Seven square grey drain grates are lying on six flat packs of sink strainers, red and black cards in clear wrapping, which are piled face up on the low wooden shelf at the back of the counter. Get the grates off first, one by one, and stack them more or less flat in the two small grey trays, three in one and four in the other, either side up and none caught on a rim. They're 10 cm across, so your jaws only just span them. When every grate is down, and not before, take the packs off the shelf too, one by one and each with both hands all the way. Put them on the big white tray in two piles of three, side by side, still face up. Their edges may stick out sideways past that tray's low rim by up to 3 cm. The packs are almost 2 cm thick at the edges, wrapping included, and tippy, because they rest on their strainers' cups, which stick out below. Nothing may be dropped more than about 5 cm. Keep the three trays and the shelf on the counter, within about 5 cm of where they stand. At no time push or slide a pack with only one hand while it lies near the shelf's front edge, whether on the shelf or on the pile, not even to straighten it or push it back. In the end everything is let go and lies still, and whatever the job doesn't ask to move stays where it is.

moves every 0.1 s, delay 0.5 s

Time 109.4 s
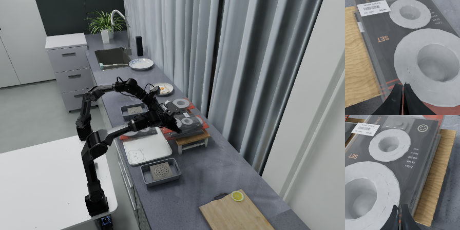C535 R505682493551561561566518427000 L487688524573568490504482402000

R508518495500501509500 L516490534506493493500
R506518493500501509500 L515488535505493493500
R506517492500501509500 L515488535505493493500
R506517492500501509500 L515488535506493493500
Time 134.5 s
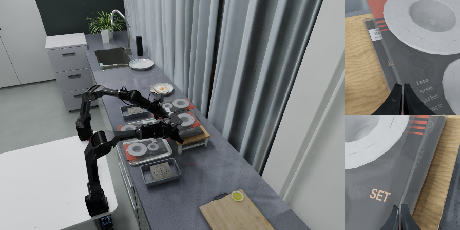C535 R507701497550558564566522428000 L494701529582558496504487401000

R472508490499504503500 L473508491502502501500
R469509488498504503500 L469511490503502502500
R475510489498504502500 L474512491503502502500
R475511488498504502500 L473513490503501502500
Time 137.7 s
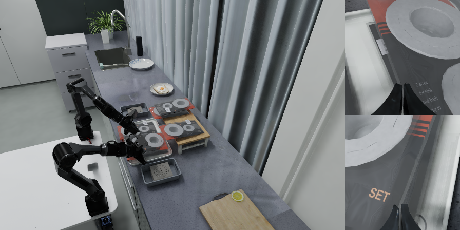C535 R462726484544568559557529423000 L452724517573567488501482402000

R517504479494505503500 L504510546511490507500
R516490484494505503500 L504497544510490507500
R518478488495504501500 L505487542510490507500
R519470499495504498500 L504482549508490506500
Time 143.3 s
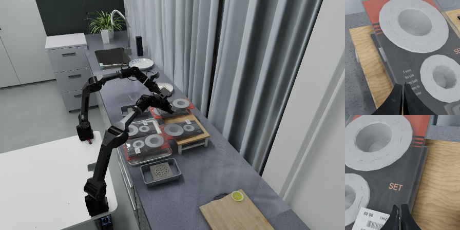C535 R498694549559558556561513422000 L483696585576563482499474403000

R508516502 L507515501500499500500
R512522504 L511522502500498500500
R512522504 L511522502
R510522504 L510521501
R507519503 L508518501
R505516503 L506515500502499499500
R504514503500500500500 L505513500
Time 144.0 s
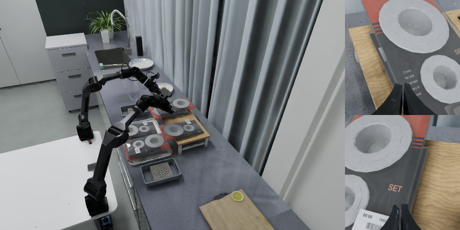C535 R499695549559558556561513422000 L483697586576563482499474404000

R502513502 L504512499
R501513502 L503511498
R500512502 L502510498
R500510502 L501510498
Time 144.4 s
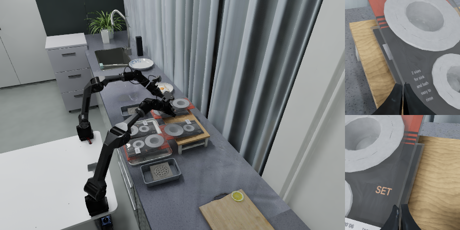C535 R502701550559559555561513422000 L486703586576563483501473404000

R499509502 L501510499
R499506502 L501508499
R499504501 L500505499
R498502501 L500504499
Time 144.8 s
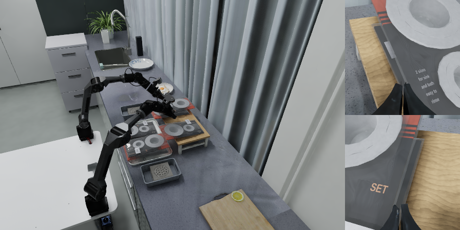C535 R503704550559559555561513421000 L487706586576563484501474404000

R498502501 L500503499
R498502501 L500503499
R498501501 L500503499
R498499501 L500502499
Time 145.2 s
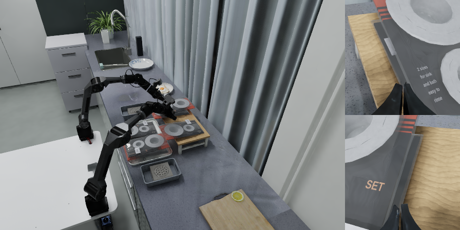C535 R503707550559559555560513421000 L487708586576562484501474404000

R499498501
R499498501
R499498501
R499498500
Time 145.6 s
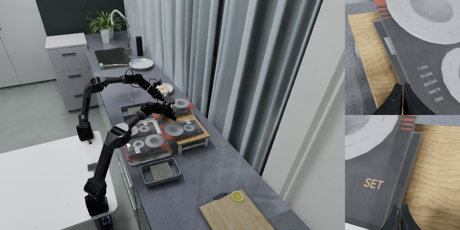C535 R503708550559559555560513421000 L487709586576562484501474403000

R499498500
hold
hold
hold
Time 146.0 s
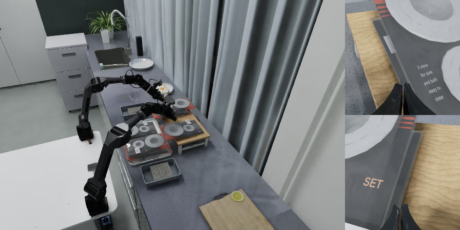C535 R503708550559559555560513421000 L487709585576563484501474403000

hold
R499500501 L500499499
L500499498
R495500504500499500500 L501499493500502500500
R492499507501498500500 L501500489499503500500
R488499510501497500500 L501500485499504500500
R487498511502496500500 L501500482498504501500
R489499510501497500500 L501500484498503501500
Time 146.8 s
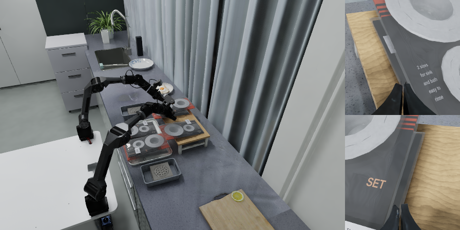C535 R502707550559559555561513421000 L487709585576563484501474403000

R489499510501497500500 L501500483498503501500
R489499510502497500500 L500500484498503501500
R489498510502497500500 L500500484498504501500
R489498510502497500500 L500500484498504501500
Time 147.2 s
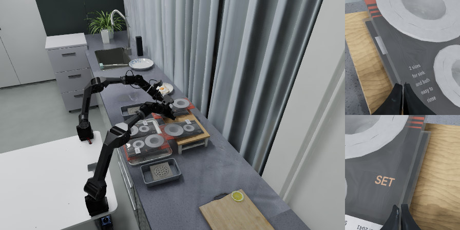C535 R501707551559559556561513422000 L488709583576562483499475403000

R489499510502497500500 L500500484498504501500
R489498510502497500500 L500500484498504501500
R490498510501497500500 L500500485498503501500
R490498510 L500500486498503501500
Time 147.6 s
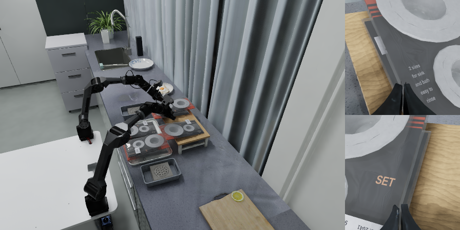C535 R501707551559559556562513422000 L488709583576563483499475403000

R491498509 L500499487498503501500
R491494507501498499500 L498495488499503500500
R490491505502498498500 L496492489500503499500
R489485503502499497500 L494486489500502498500
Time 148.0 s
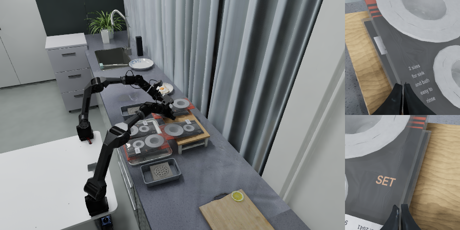C535 R501707551559559556562513422000 L488709583576563483499475403000

R488481502502499496500 L492482490501502497500
R490482502502499496500 L492483491501502497500
R491486502502499497500 L493486492500501497500
R493493503 L496493493
R495497504 L498498494
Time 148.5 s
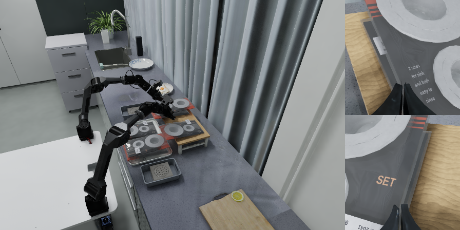C535 R500706551559558556562512422000 L488708583577562483499475403000

R496499504 L500500494
R496500505 L501500495
R496500505 L501499495
R497499505 L501499495
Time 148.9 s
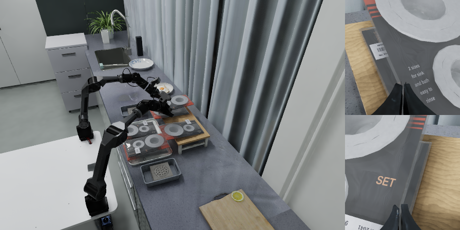C535 R498701550561555557562511422000 L485703582579560484498476403000

R497499505 L501499495
R497499504 L501499495
R497499505 L501499495
R497500505 L501499495
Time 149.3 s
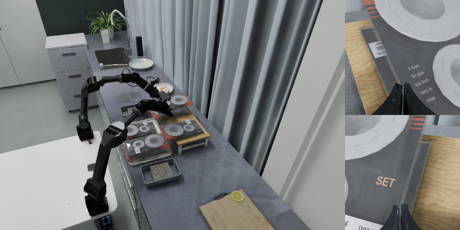C535 R498700550561555557562511422000 L485703581578560484498476403000

R497499505 L501499495
R497499504 L501499495
R497500504 L501499495
R492500502 L496500493
R487500500 L491500492500501500500
R476501495 L478501487501501501500
R467501490 L469502484
R472500493 L474502487
R471501492502500499500 L473502487501501501500
R469502490 L469504486
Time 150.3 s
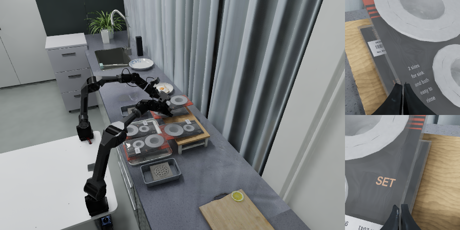C535 R497701549561555556562511422000 L484703581578560484498476403000

R472504491 L472506488500500502500
R470504490501500500500 L471506488501500502500
R469505489 L468507487501500503500
R473506491 L472509490500499503500
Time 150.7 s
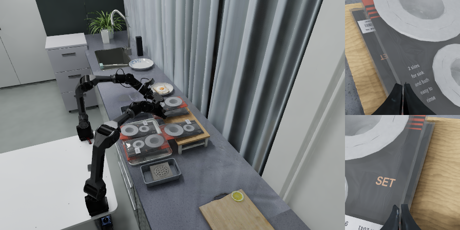C535 R488700545561555556562511422000 L475703577578561484498477403000

R472507491 L471510490500499504500
R470508489 L469511490500499504500
R474509490498500499500 L473512492500499504500
R473509490497501499500 L472513492500498505500
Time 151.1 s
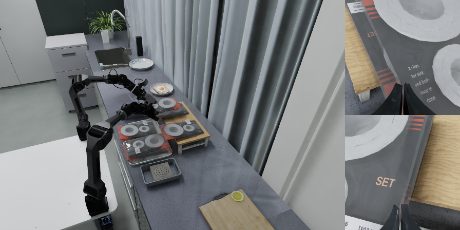C535 R477700540562555556560513421000 L464702572578561484497478403000

R472511488496501499500 L470515491500498505500
R477512489496501498500 L474516492500498506500
R476513489495501498500 L474517492499498506500
R475514488494501497500 L472517491499497506500
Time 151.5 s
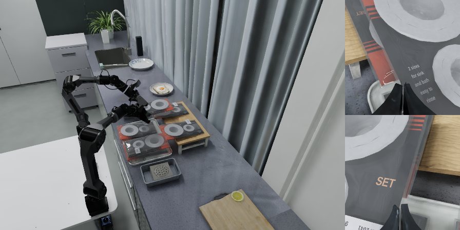C535 R467699536561554557560515422000 L454701567577561484497479402000

R479514490494501497500 L476517493499497506500
R478516489494502497500 L475518493499497507500
R476517488494502497500 L474519492499497507500
R483516492494502496500 L481519495499497506500
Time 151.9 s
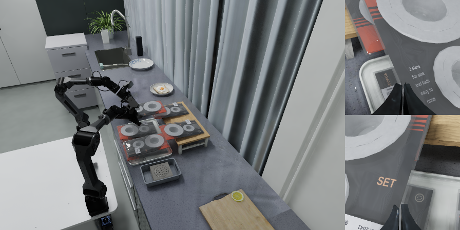C535 R454699530561555557560517421000 L442700562577562485498479402000

R491526494493502498500 L487529498498496508500
R495536495492502500500 L491538500498496510500
R503545498492502502500 L498549503497496512500
R510549501492502503500 L504553507497497512500
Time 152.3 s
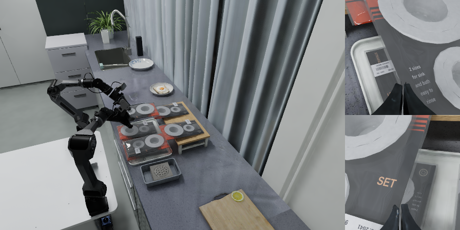C535 R442700524559557557559517421000 L430702556576564485498479402000

R514538503493502501500 L509540510499497509500
R525535507493502499500 L520533515500496506500
R535534510494502498500 L529531519500496505500
R540534512494502497500 L533533520500497505500
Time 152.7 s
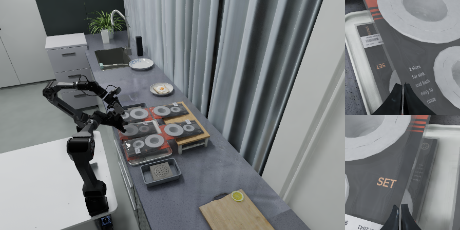C535 R434706520557561555558518421000 L422708552572568483500476403000

R541534512494501497500 L532533520500497504500
R534534509494501496500 L523534517500498504500
R527534506494500495500 L515535513500498505500
R522535501493501495500 L507537510500498506500
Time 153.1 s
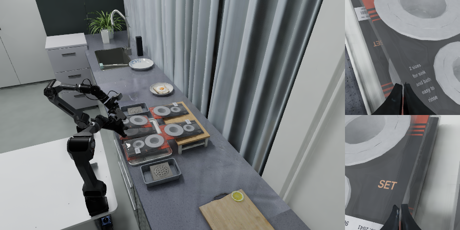C535 R435714520553565555557521421000 L421718552566573481501473404000

R520535498493502495500 L502537509500498506500
R523532492492505495500 L500533513501497506500
R527530486491507495500 L499530517501497506500
R532525479490509494500 L498524522501496506500
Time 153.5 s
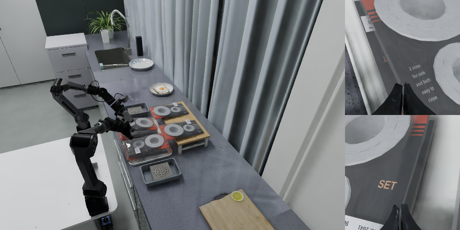C535 R442720523552566555557521420000 L429724555566573480501473404000

R537522473488510494500 L497520527502494506500
R536512472488511494500 L497509528502494506500
R537503471487511494500 L497501527502495507500
R535491474488511495500 L501487526502495506500
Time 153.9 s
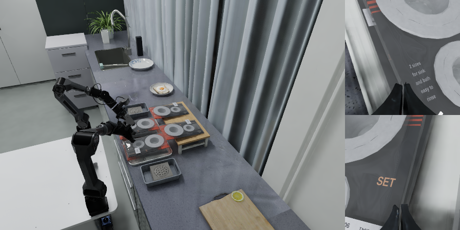C535 R443726524552565555557521421000 L430730555567572480501472404000

R536482478488511495500 L504478526502495504500
R543478483488511494500 L511475529503494502500
R548478486487510494500 L517475533503494501500
R555480489486509493500 L525476539504493500500
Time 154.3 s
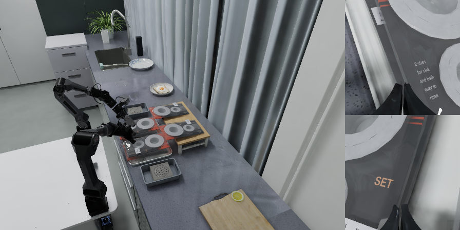C535 R443727523550565557559522422000 L429730558567572480502472404000

R558482491486509493500 L530477543504492499500
R561487494485509494500 L533482545503492499500
R561493495485508495500 L534484546503492499500
R562502497486508497500 L537492546503492500500
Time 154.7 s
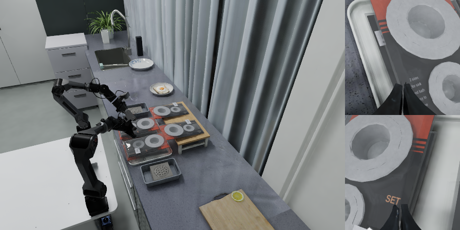C535 R446715524551564557559521423000 L431718560568570481501472404000

R563509498487507499500 L539497546502493501500
R551517493488508500500 L528506540502493502500
R551519493489507501500 L528508540502494503500
R555518495490507502500 L532507543502494502500
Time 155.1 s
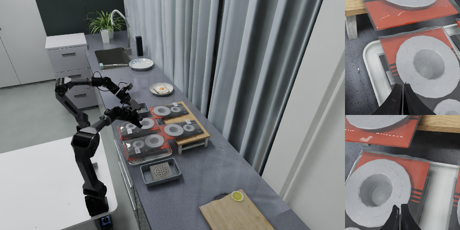C535 R457700528556561557561517422000 L440705566573566483501475403000

R549517492490507501500 L526507540502493502500
R549518493491507501500 L528507539501493502500
R550516496492507502500 L531506539501494502500
R544517493492506502500 L524507537501494502500
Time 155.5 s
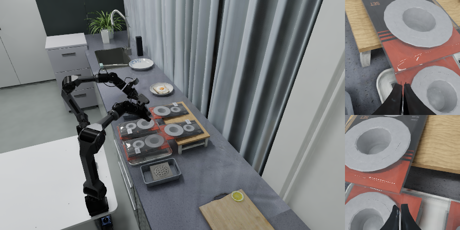C535 R468696533557561555561514422000 L450700572575564485501476403000

R540518495493505502500 L523509532501494502500
R536519497493504502500 L523510528501495502500
R534518497494504502500 L523509527501495501500
R532519495494504503500 L520510524501496502500
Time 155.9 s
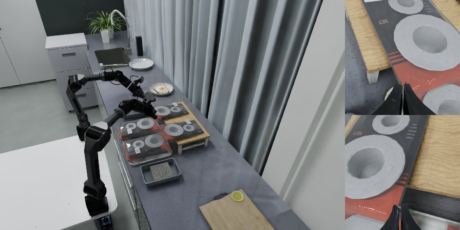C535 R477695537557560555561513422000 L459698576575564484500476403000

R531519493494505503500 L517510523501496502500
R530518491493505502500 L515509522501496501500
R529517489493505502500 L513509523502495501500
R528517488494505502500 L512509524502495501500
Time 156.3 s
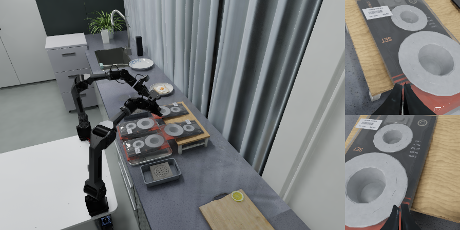C535 R482694542556560557563514423000 L467698578575564483499475403000

R527516486494506503500 L510508525501494501500
R527516487494506503500 L509508526501494501500
R527516487494505502500 L509508525501494501500
R527516486494505502500 L509508525502494501500
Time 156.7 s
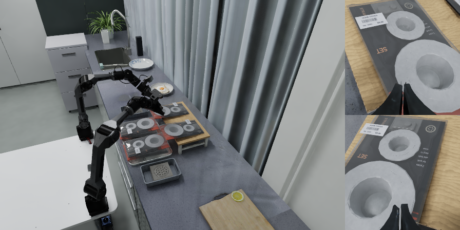C535 R484695547555560558564514425000 L472699577574564480496474403000

R526516483494506502500 L506507526502494501500
R525515482494506502500 L504507527502494501500
R525514480494506502500 L502507528502494501500
R525514480494506502500 L502507528502493501500
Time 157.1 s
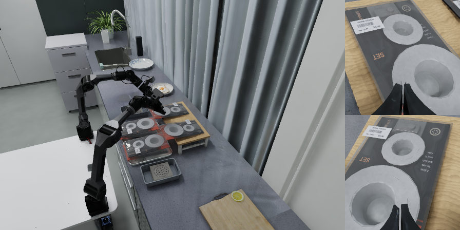C535 R485696549554560559565515426000 L475699576574564479495474404000

R525514480494507502500 L502506529502493501500
R524514480494507502500 L502506529502493501500
R520512484495505502500 L502505525502494500500
R513507490497503501500 L501503517502496500500
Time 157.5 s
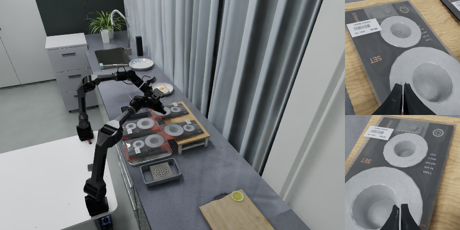C535 R486696550554560560566514426000 L476699575573564478494473404000

R506503495 L502500510501497499500
L502499504
L501499501
L501499501
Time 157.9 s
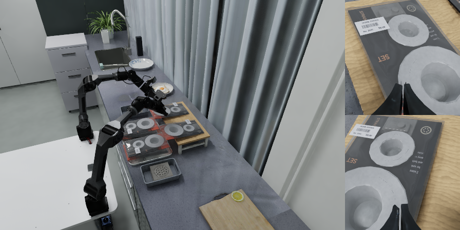C535 R490699547555562556563513424000 L476701578573565480497474403000

hold
hold
hold
R501503501 L501503500
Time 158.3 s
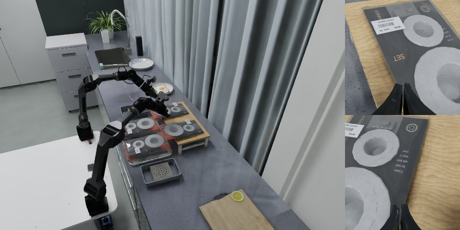C535 R492700545555564554561512422000 L476701582574565483500475403000

R502506501 L503506500
R507514503500501500500 L507515501
R510520504 L509522501500499500500
R511520504 L508522500
R510520503500502501500 L507521498
R508517503 L505517496
R506514502 L504514495
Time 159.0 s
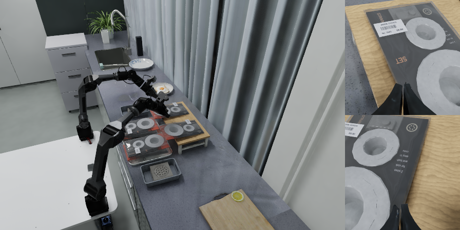C535 R492701545555564554562512422000 L477702583575565484501475403000

R505512502 L503512495
R504511501 L502511495
R503510501 L500511494
R502509501 L499511493
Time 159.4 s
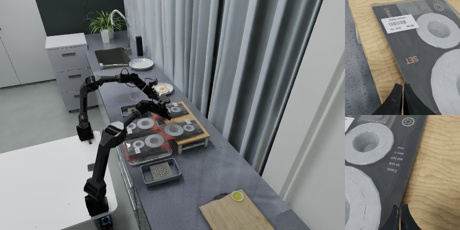C535 R495706546556564553562511422000 L480707584575565486503476403000

R502509501 L499510493
R501509501 L499509493
R501507501 L499507494
R501505501 L498505494
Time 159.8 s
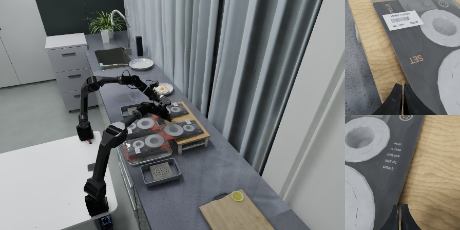C535 R496710547556565552561511422000 L481711584575565486503476403000

R501502501 L498504494
R500502501 L498503494
R500502501 L498503494
R500502501 L498503494
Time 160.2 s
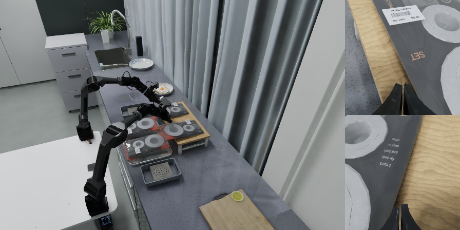C535 R496712547556564552561511421000 L481713584575564486503476403000

L498502495
L499501496
L499500497
hold
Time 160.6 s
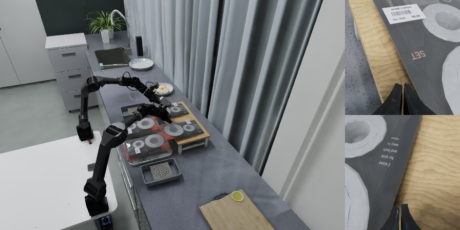C535 R496713547556564552561511421000 L481714584575564486503476403000

hold
hold
hold
R499500501 L500499499
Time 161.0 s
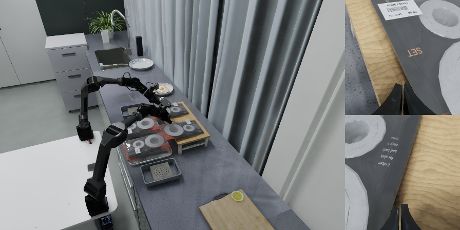C535 R496713547556564552560512421000 L481715583575565485502475403000

R498500502 L500499497
R494500505501498500500 L500499492499502501500
R489499508 L501499487
R486497511501496499500 L501499484499503501500
R484496513502496500500 L501499483499504500500
R485496512502496500500 L501499486499504500500
R486495512502496500500 L501499486500504500500
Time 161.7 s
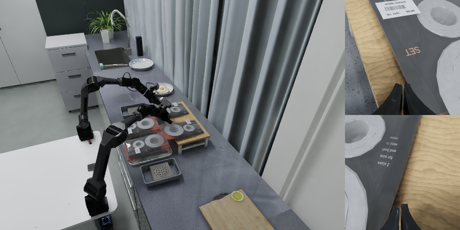C535 R496713547556564552560512421000 L481715582575565485501475403000

R486495512502497500500 L500499486499503500500
R486496511502497500500 L500499486499503501500
R486495512502496500500 L501499486499503501500
R486495512502496500500 L501499486499503500500
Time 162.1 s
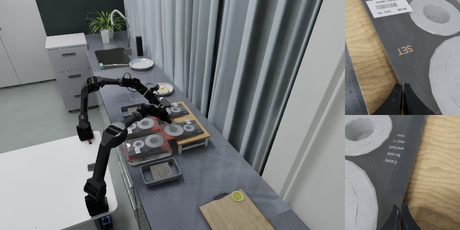C535 R495713548556564553561512421000 L481715580574565483500475403000

R486495511502496499500 L501498487499503500500
R487496511502496500500 L501499488499503500500
R487496510502497500500 L500498488499503500500
R488495509502497499500 L500498489
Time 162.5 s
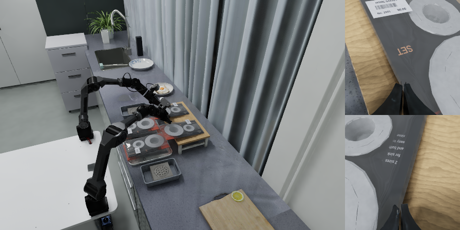C535 R495713548556564553561512421000 L481715580574565483500475403000

R487491508502497498500 L498494489
R486488507502497498500 L497490489500502499500
R485482506503497497500 L494485490500502497500
R485477504504498496500 L492482490500502497500
R485476504504498496500 L493484491500502497500
R487477504504498496500 L494487492500501497500
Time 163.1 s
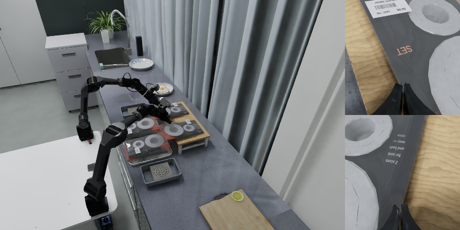C535 R495714548556564552561511421000 L481715579574565483500475403000

R490482505504498497500 L496494493
R491487506503498498500 L498499493
R493490506503498499500 L500502494
R493491506503498499500 L501503494
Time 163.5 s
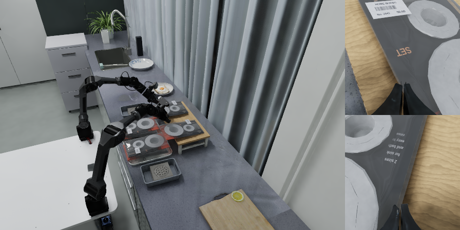C535 R493712547557564552561510422000 L480711579575564484499477403000

R493490506503498498500 L501503494
R494490507503498498500 L501503495
R494490507503498499500 L501503495
R494491506503498499500 L501502495
